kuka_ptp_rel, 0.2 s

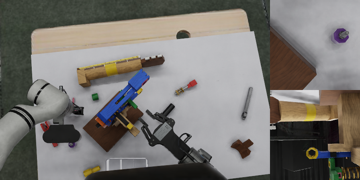R joints -32 122 -129 -55 156 62 11, 224 -24 220, 77 63 -5, -63 77 1, 22. L joints -38 -109 138 50 130 58 -32, 285 206 16, 0 1 -100, 11 99 1, 19. Camera 147 14 1018, 19 -2 -98, -11 -99 0

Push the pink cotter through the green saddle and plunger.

R: GRIP(21.3)
L: PTP_REL {A1 -0.02, A2 -0.29, A3 0.01, A4 -0.64, A5 -0.02, A6 -0.36, A7 0.25}
L: GRIP(18.4)
